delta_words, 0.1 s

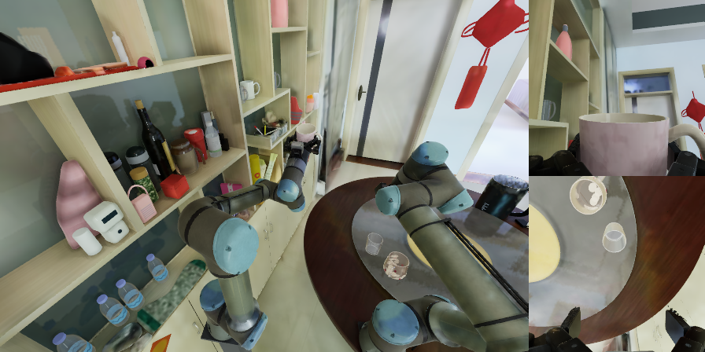R 468 584 659, 7 89 44, -99 -1 17, 88. L 150 353 845, 36 -35 87, 93 4 -37, 77. Camera 996, -5 55 83, 100 9 0

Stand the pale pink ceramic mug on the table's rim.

L right 14 down 44 near 34 cw 4 close 40
